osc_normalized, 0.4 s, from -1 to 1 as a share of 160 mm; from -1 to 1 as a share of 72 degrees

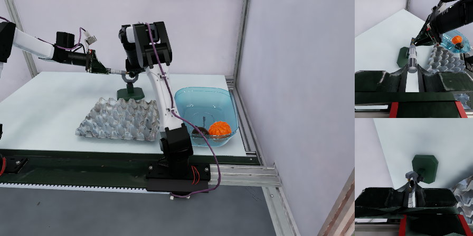R 498 -69 117, 53 -4 -85, -84 -14 -52, 12. L 473 47 142, 30 -92 -25, -89 -37 27, 24. Camera -552 -333 565, 84 5 -55, 5 -100 0

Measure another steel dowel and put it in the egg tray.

[0.001, 0.001, -0.002, 0.000, 0.000, 0.000, 1.00, -0.006, -0.002, 0.003, -0.190, 0.599, 0.171, 1.00]
